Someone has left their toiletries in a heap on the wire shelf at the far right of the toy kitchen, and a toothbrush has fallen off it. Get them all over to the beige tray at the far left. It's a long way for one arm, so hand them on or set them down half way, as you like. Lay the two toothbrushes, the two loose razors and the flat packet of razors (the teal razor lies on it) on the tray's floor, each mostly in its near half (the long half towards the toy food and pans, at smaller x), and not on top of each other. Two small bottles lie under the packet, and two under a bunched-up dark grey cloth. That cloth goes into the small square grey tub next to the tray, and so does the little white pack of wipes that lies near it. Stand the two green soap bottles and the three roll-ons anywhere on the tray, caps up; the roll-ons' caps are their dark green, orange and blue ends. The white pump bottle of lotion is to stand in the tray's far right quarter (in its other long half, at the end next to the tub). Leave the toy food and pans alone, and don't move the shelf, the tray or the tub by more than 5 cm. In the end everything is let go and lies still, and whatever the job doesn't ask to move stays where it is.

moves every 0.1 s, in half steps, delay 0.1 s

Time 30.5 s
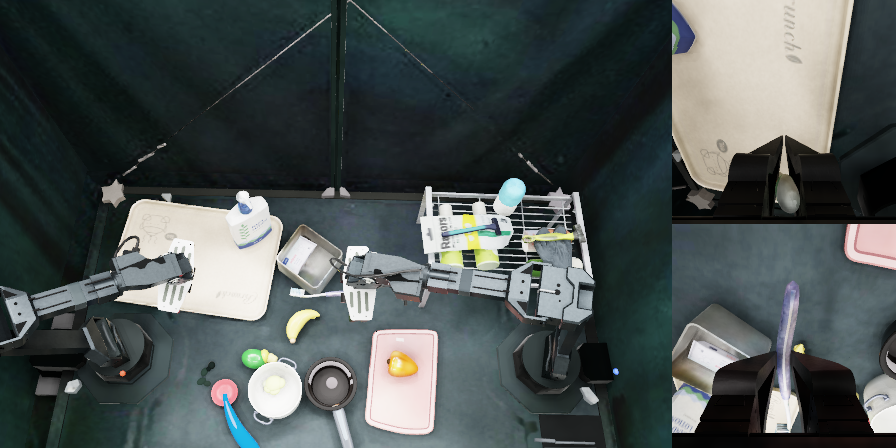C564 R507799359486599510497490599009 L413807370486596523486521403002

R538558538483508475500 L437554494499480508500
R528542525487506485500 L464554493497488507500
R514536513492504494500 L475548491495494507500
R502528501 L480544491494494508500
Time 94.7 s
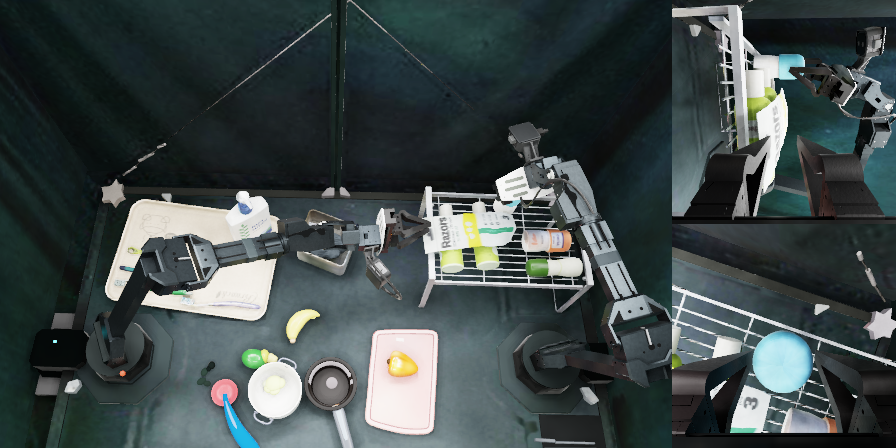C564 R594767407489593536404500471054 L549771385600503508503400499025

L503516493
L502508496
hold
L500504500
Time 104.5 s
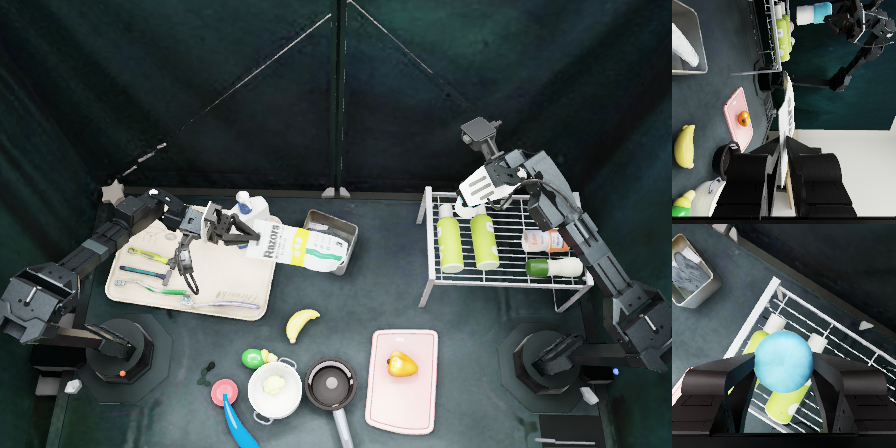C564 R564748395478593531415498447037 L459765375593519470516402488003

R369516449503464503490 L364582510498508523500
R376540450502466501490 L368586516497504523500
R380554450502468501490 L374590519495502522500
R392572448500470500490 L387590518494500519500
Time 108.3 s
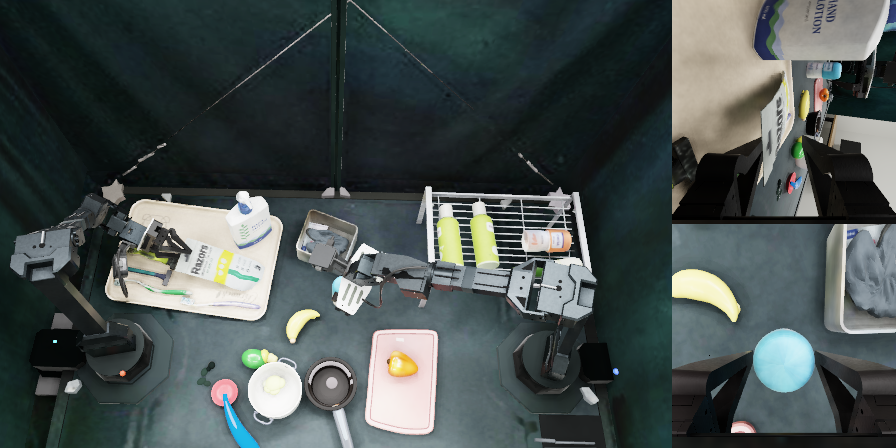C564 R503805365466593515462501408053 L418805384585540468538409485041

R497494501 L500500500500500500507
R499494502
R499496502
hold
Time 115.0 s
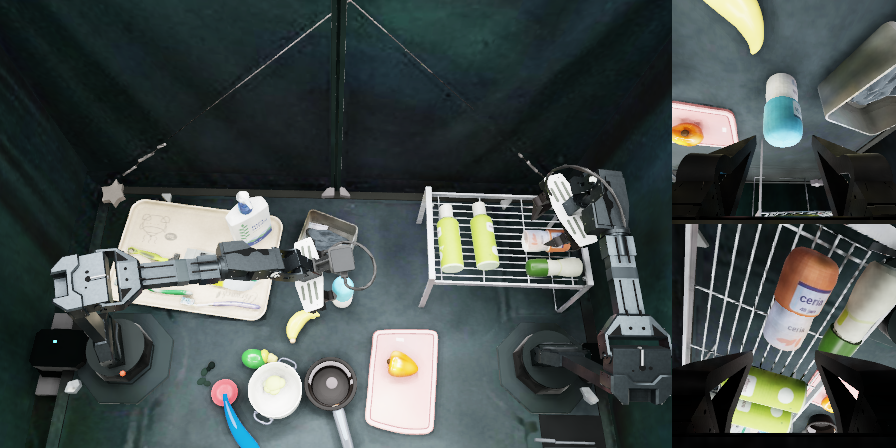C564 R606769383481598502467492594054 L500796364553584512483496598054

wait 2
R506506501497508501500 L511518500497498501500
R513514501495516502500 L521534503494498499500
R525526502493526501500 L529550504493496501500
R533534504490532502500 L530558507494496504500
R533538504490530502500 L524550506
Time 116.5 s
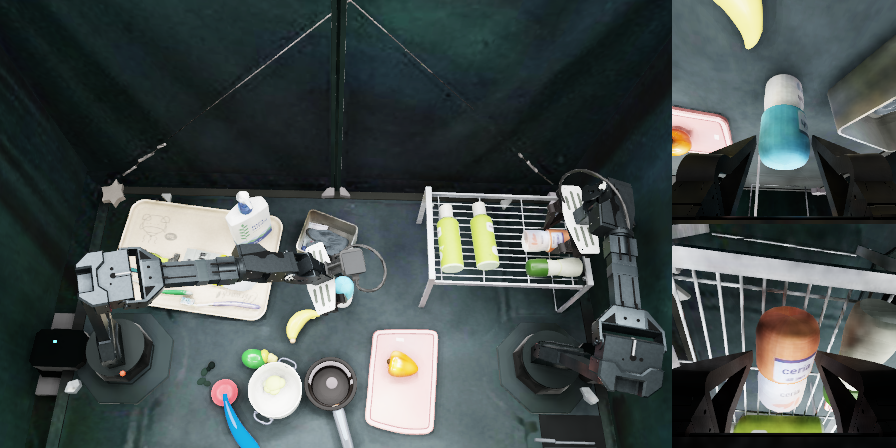C564 R615781383480598498492500600054 L506805365553584511481499598054

R502506501 L500506500
hold
hold
hold
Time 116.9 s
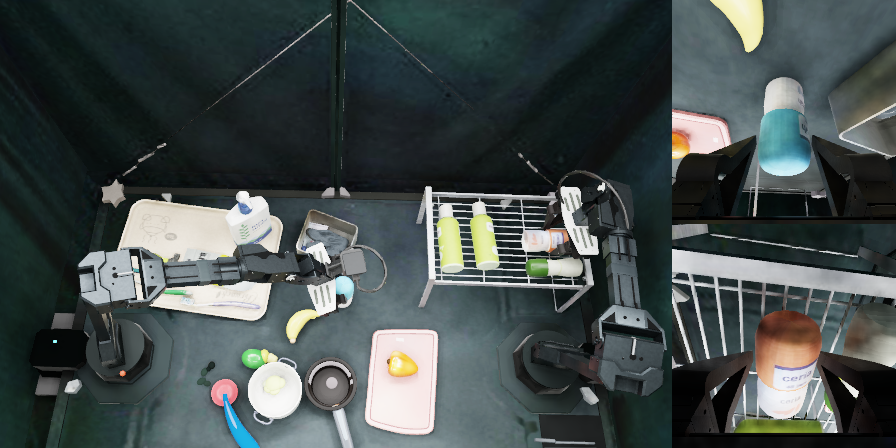C564 R615783383479598498492500600054 L506806365552585510481500598054

hold
R502500501500502500492 L500500500500500500492
R502500501500502500492 L500500500500500500492
R502500501500502500484 L500500500500500500484
R502500501500502500484 L500500500500500500484
R503500499500502500484 L500500500500500500484
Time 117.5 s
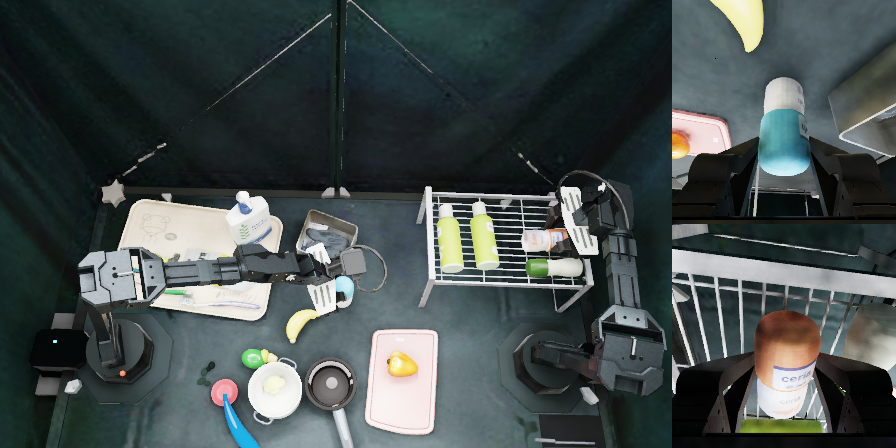C564 R615783383479598498492500600040 L506806365552585510481500598039

R501500498500502500484 L500500500500500500484
R501500498500502500492 L500500500500500500492
R501500498500500500492 L500500500500500500492
R500500500500500500492 L500500500500500500492
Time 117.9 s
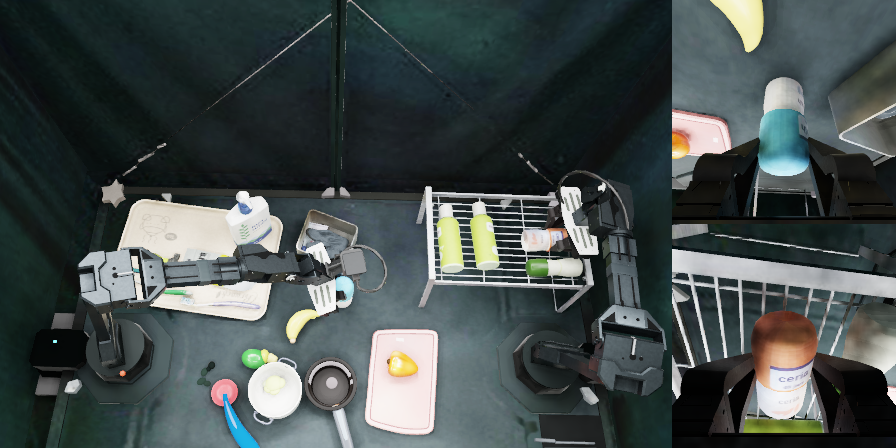C564 R615783383479598498492500600037 L506806365552585510481500598037

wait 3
R497482501 L500480500
R495462502503498499490 L497462501
R468440512516484503490 L470438509500496500490
R444424523530470507490 L443416516500492500490
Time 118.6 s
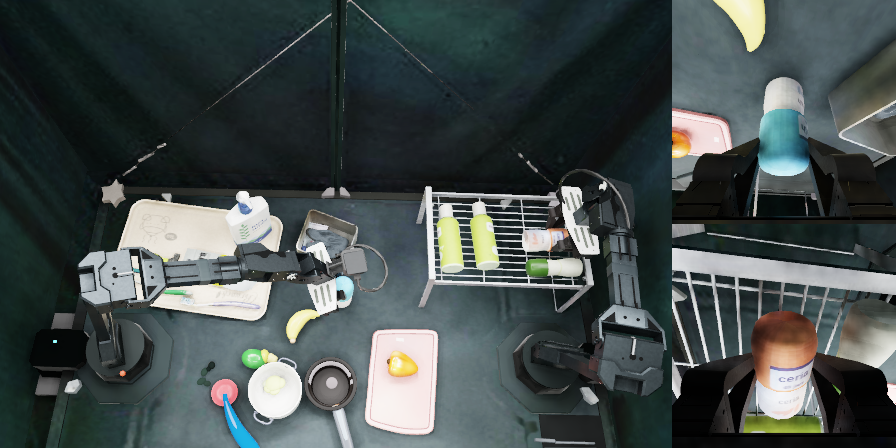C564 R615780382479598498492501600037 L505805365551586510481500598037

R413420525539456511490 L403414527500484500490
R396422522545448513490 L373432531498478504490
R387428518546446514490 L356454530499474506490
R384434517548446515490 L350470528499472508490
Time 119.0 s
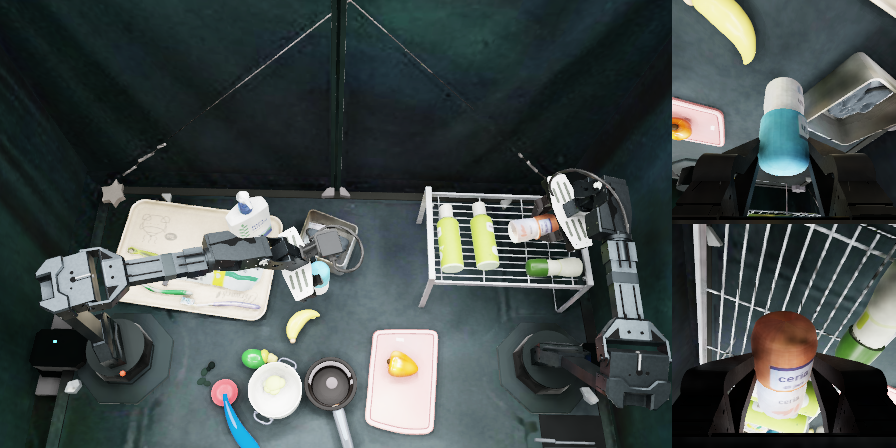C564 R603770386473595511471481594037 L489792370549586514470501596037

R378440514549446513490 L347482529497468507490
R375446511549446513490 L348490534496462505490
R370456508550446511490 L349494536496458505490
R366464507550448511490 L349498534497458507490
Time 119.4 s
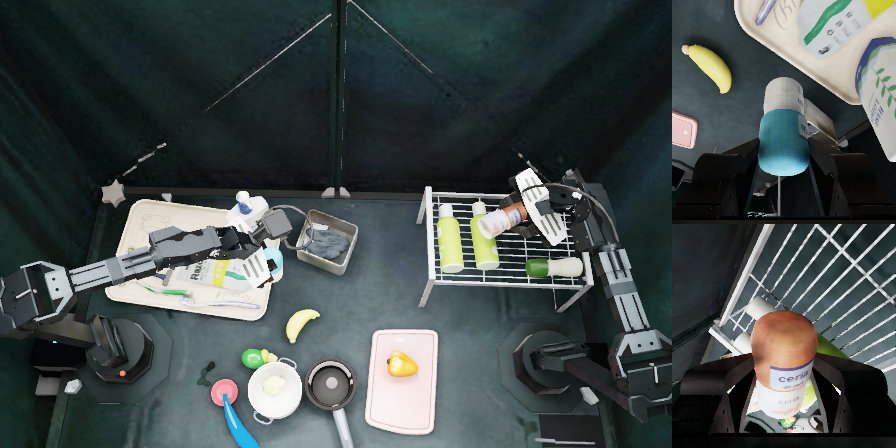C564 R584763389461588526448456573037 L464787376543588522450502587037

R362478501548448510490 L347502529497460507490
R361486498548448510490 L347506525496460509490
R363494494549448508490 L358514545499456506490
R364498492547448508490 L371524566500452504490
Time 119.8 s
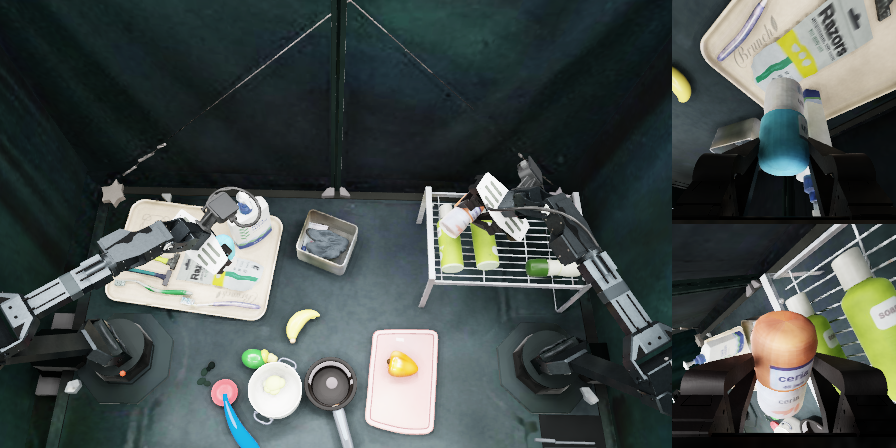C564 R562760390448577537434436540037 L438785382534589531430502571037

R363502488547450508490 L390532591504450502490
R362506485547450508490 L403536606504452500490
R363510479550452506490 L413544604504458500490
R365514474550454505490 L417546599504462500490
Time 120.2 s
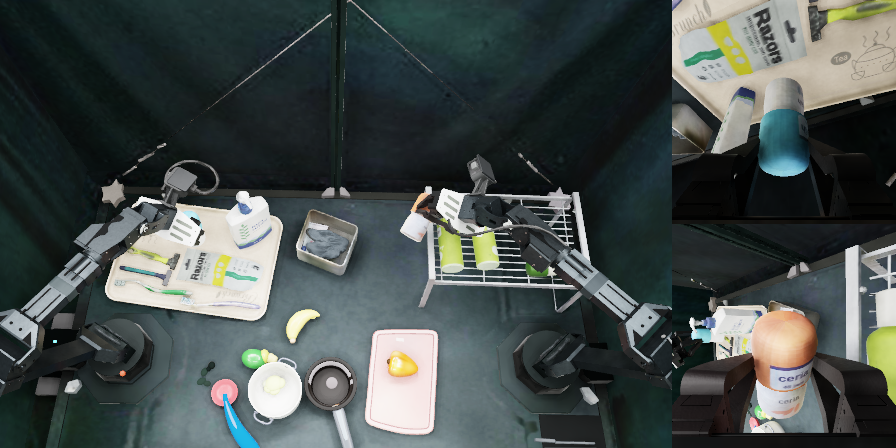C564 R541762391435565541430429500037 L419788399523587544411501546037

R367520465552456505490 L426546583504468500490
R369526460553458504490 L433546569504474502490
R371536454556462503490 L451548546502482501490
R373544451556466503490 L464554528499488502490
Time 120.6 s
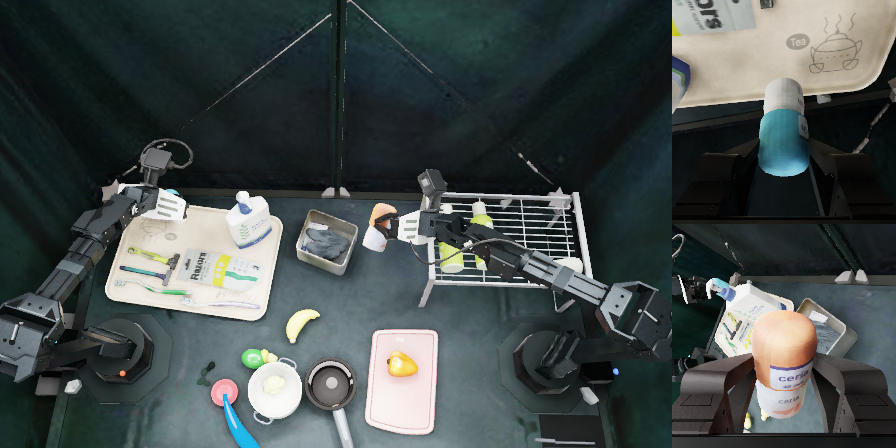C564 R520769388425552542434436462037 L406793414515584552404501527037

R378550449559470500490 L481554509
R383554449563474497490 L492550499
R392560448563480497490 L496544494
R399562447561484496490 L496542494
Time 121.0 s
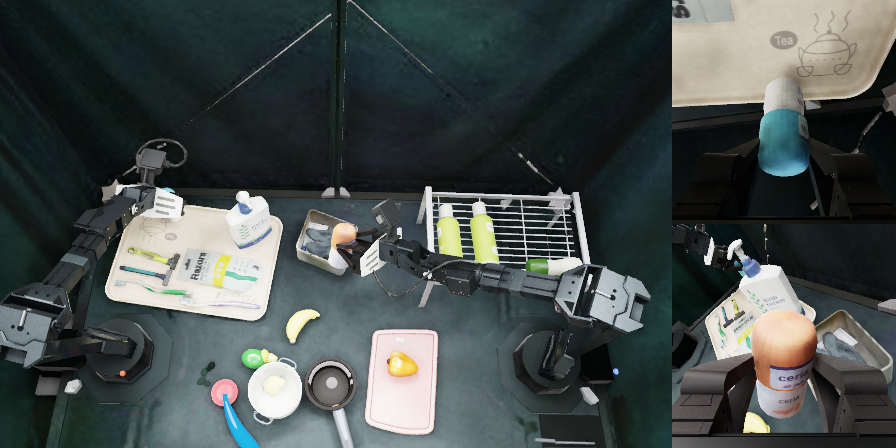C564 R500781382420539545440459431037 L403799417513584553403501522037

R411558448558486497490 L497540492
R417548446556488496490 L497538492
R432536451546490500490 L497532492
R446530454538492503490 L497524492
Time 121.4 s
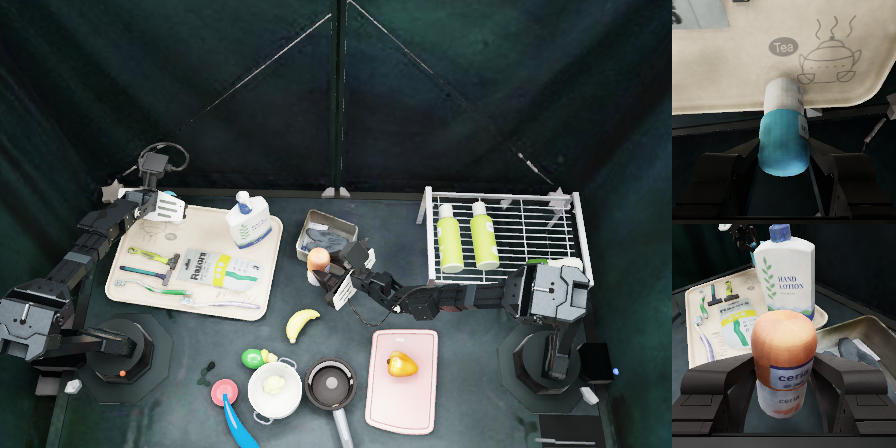C564 R488796376420530552444489418037 L403803418513584553403501523037

R462516466524494506490 L496520489
R472506470515494506490 L496516489
R476498476508494508490 L497516492
R477494477505494509490 L498512495
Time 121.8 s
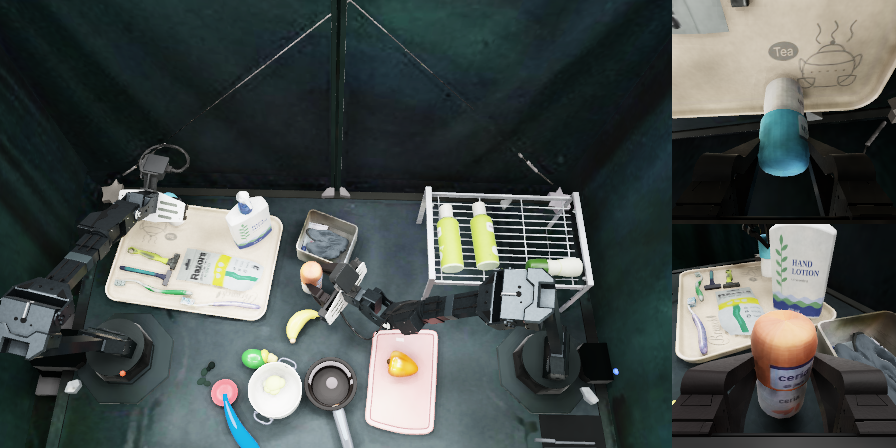C564 R485805374420525554444501417037 L403804417513584553403500523037

R478490475503494508490 L498510495
R478492475501496507490 L499504497
R478492475500496509490
R480494476500496509490
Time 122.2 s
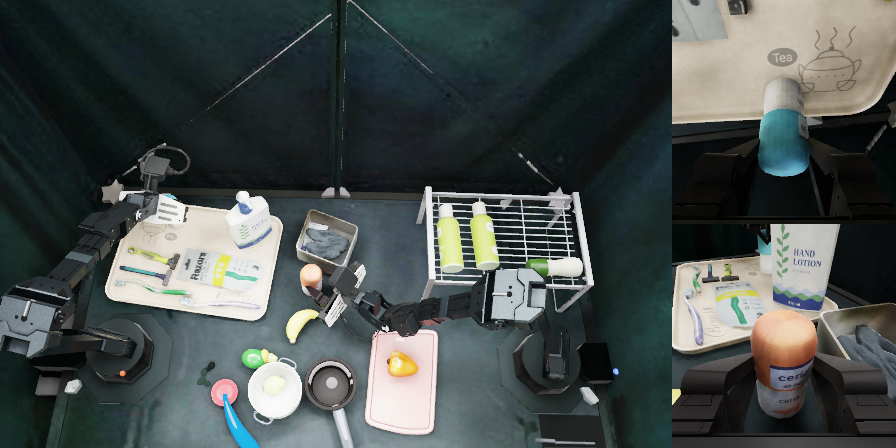C564 R485808374420524554445503417037 L403805417512585552403500523037

R482492477501494507490
R484492476498494504490
R484490478498496504490
R484490478498496504490
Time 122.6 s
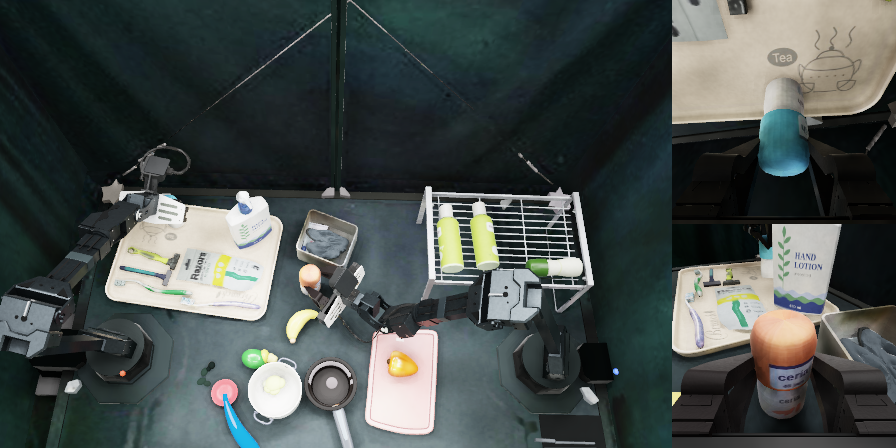C564 R484808374419521554445503417037 L403805417512585552403500523037

R486490477498496504490
R486490477498496504490
R485490478
R489492480
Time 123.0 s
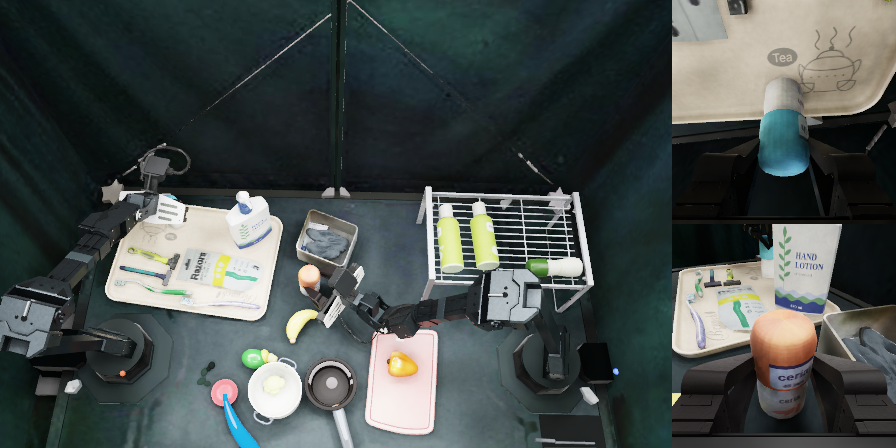C564 R483808373419522554445502417037 L403805417512585552403500523037

R492492488
R497494497
R498494504
R500494504
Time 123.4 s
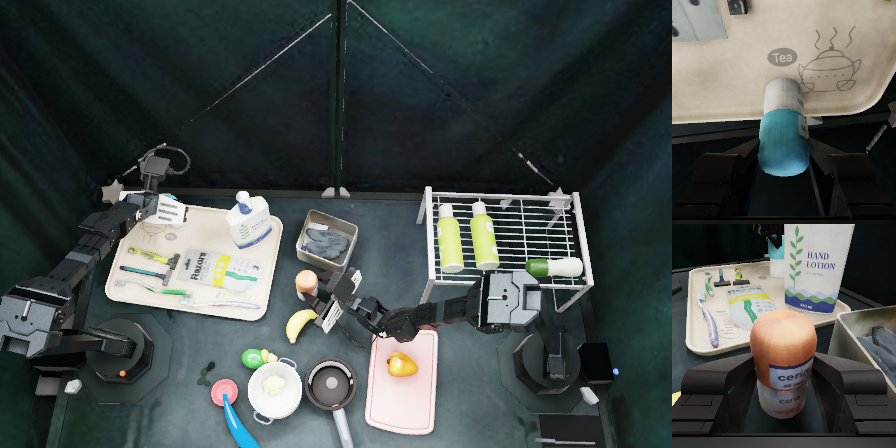C564 R482808370418522552446501416037 L403805417512585552403500523037

R500494504
R500494504
R500494504
R500494504
R500494504
R500494504
R500494504
R500496504
R501496503
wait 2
R500498500500500500518 L500500500500500500518
R500498500500500500518 L500500500500500500518
R500498500500500500513 L500498500500500500513
L501494503
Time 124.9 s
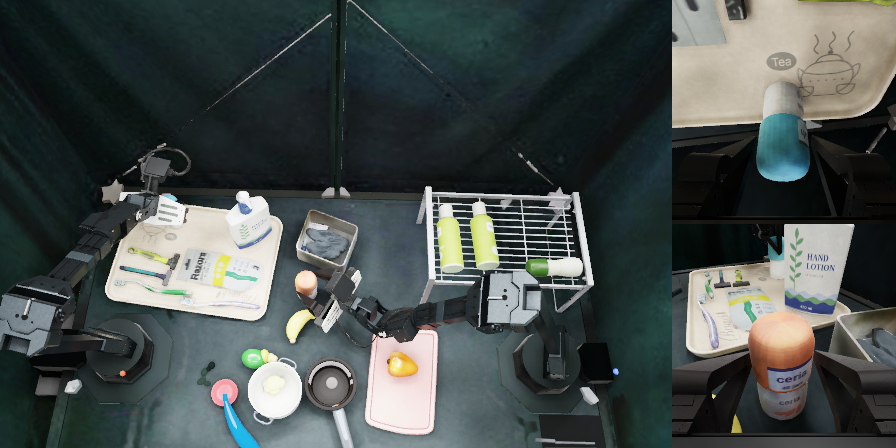C564 R482808370418521553446501416053 L402806416512585551403500523053

L503494503
L503492503
L503494503
L503494503
L501494503
R512496492 L500480496
R524494484 L497468488
R539496476 L495456481
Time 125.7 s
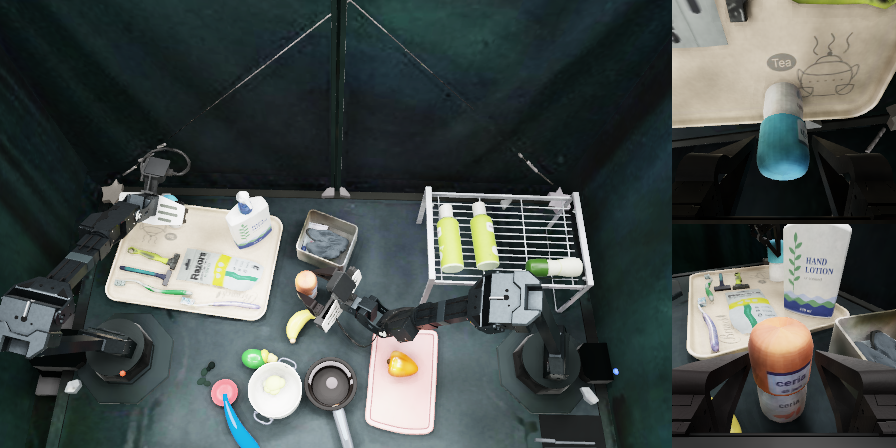C564 R483806370418520553446500416054 L402805415512585551403500523054

R547500468 L496450479
R555488465496494489500 L509442460502506501500
R565474467492490483500 L520432445502512501500
R568460484488484473500 L551434420500528504500
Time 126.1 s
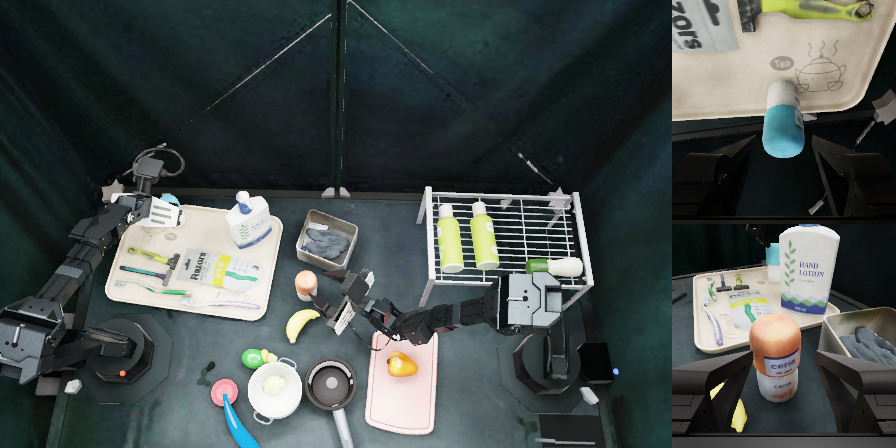C564 R490802367418522552447500416054 L402797410512585551403499524054

R566452498488480467500 L575438400498538505500
R573450512488480462500 L596458391493548506500
R578454512488478462500 L606474394493550506500
R581456505491478461500 L616496405490548507500
